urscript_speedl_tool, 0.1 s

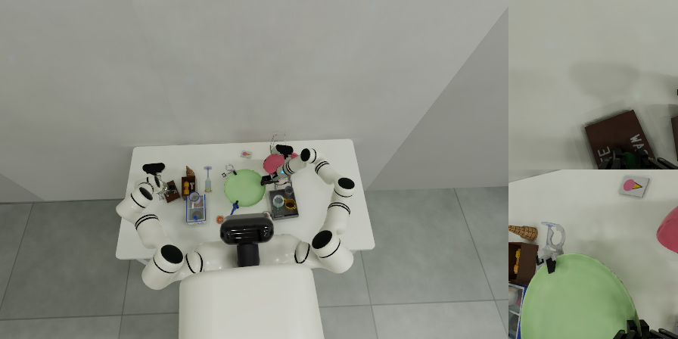R 29 1324 614, -57 82 2, 80 55 22, 5. L -439 1407 622, -4 94 34, 99 0 11, 19. Camera 1438, -1 89 46, 100 1 0

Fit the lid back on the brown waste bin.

speedl(in_tool([0.000, 0.000, 0.000, 0.00, 0.00, 0.00]), a=5) # right
rq_move(255) # right
speedl(in_tool([0.016, -0.002, -0.065, 0.01, -0.07, 0.08]), a=5) # left
rq_move(255) # left
